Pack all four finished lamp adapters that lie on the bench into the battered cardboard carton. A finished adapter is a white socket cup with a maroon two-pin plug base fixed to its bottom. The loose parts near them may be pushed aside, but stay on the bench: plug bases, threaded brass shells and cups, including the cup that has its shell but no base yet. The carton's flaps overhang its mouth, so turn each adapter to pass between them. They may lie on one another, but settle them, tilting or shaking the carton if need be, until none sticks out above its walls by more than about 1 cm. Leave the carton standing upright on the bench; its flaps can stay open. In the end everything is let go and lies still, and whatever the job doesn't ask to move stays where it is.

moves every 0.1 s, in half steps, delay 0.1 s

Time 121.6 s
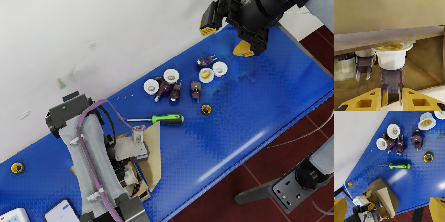C569 R531639346454589505586546477082 L471683280517594469539465415017

L501514501488492492490
L503510500490492493490
L503508497490494493490
L503506497490494493490
L503506497490494493490
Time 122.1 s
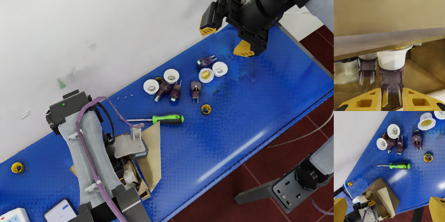C569 R531639346454589505586546477082 L471685281517593468539464415017

L504506496490494493490
L504506496491494495490
L504506496491494495490
L504506496491494495490
L504506496491494495490
L504506496491494495490
L504506496491494495490
L504506496494494495490
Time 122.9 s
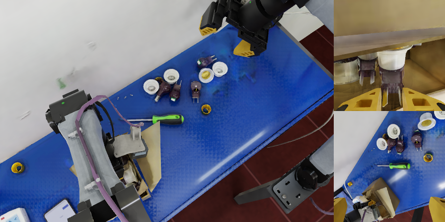C569 R531639346454589505586546477082 L471685281518593467539462416017

L503506494494496495490
L503504494496496496490
L504504496496496496490
L503504494496496496490
L503504494497498494490
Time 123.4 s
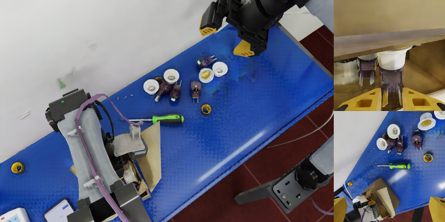C569 R531639346454589505586546477082 L471685281519592466540461417017

L503504494497498494514
L503504494497498494514
L503504494497498494512
L504502496
L504502496
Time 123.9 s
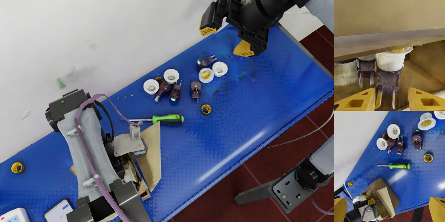C569 R531639346454589505586546477082 L471686281519592466540460417029

L504502496
L503500497
L503500497
L500488500504498501500
L499474504510500504500
L492446512522496512500
L488420519534494519500
L488404522542478529500
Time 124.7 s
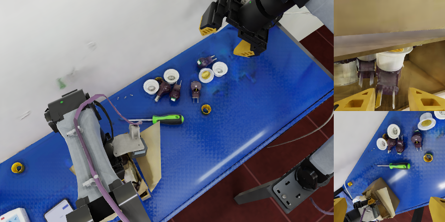C569 R531639346454589505586546477082 L471685281520592467541462417029

L491400519543464533500
L497422509536444531500
L504450501529428527500
L510472493523416522500
L511480491522408521500
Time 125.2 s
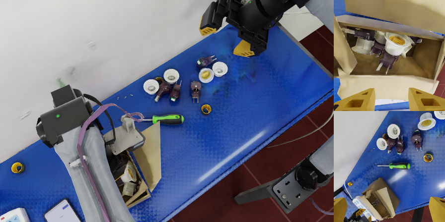C569 R531639346454589505586546477082 L469671282509599488567486428029

L510478495527406520500
L508476497530404520500
L507476498532404519500
L507476501533404517500
L506480503534406513500
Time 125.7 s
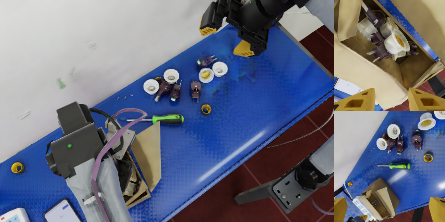C569 R531639346454589505586546477082 L471669278504600501597496476029

L504482501537406513500
L502482504537410510500
L500482506538414509500
L496482513534432508500
L495484514530450509500
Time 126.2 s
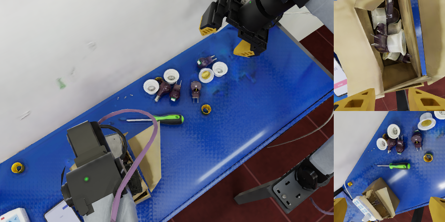C569 R531639346454589505586546477082 L472668273498599513595498530029

L492484517523470511500
L492486517519484512500
L491486516516492512500
L491486516516496512500
L492486514515498514500
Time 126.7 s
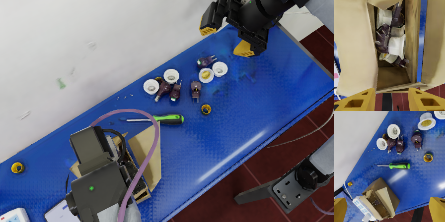C569 R531639346454589505586546477082 L472668273497599517589495546029

L490486513515500514500
L490486513515500514500
L490486513515500514500
L490486513515500514500
L490484513515502514500
L490484513515502514500
L490484513515502514500
L490484513515502514500
L479468513516500515540
L471454514517498514540
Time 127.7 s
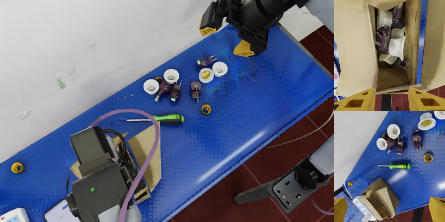C569 R531639346454589505586546477082 L472667274495598519588495547039

L446422507520494514532
L424388505524490515514
L429388496522490515507
L454414490513498510500
L487460488
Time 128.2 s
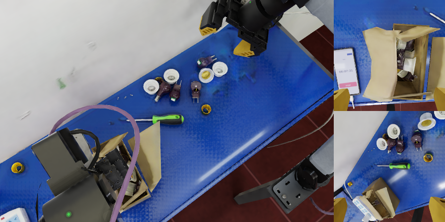C569 R531639346454589505586546477082 L460651275483593532584497554082

L500484489
L504492496500506497500
L503492500
L501490501
L501490501
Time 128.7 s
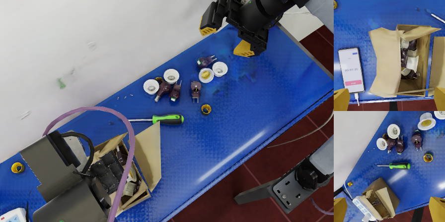C569 R531639346454589505586546477082 L459649273483594531585498553082

L501490501
L501490501
L501490501
L499490501
L499492501
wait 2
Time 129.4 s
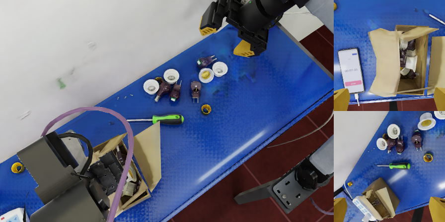C569 R531639346454589505586546477082 L460648273484593532585497552082

hold
hold
hold
hold
hold
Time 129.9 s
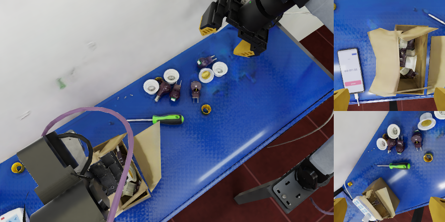C569 R531639346454589505586546477082 L460648273484593532586497552082

hold
hold
hold
hold
hold
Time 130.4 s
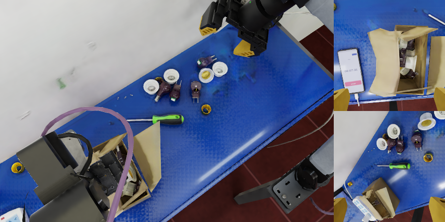C569 R531639346454589505586546477082 L460648273484593532586497552082

hold
hold
hold
hold
hold
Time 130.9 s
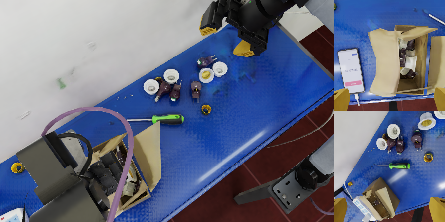C569 R531639346454589505586546477082 L460648273484593532586497552082

done
